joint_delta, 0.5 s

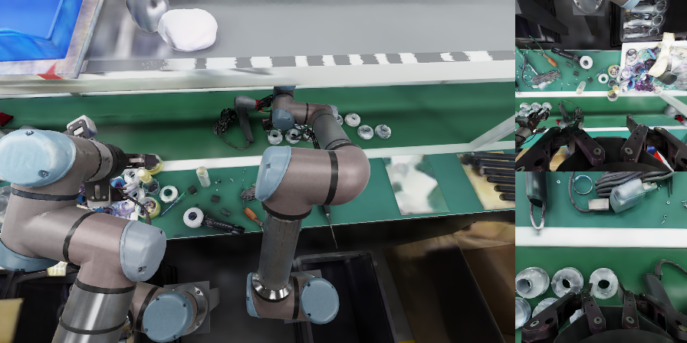R joints 81 -55 87 -121 -90 -9, 686 -187 46, -1 0 -100, 0 100 0, 54. L joints 72 -125 112 -101 -81 -15, 375 271 407, 44 3 -90, 0 100 3, 87. Camera 73 -3 968, 41 -8 -91, -9 -99 5

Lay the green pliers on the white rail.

R515325707467499399481 L500500500500500500501
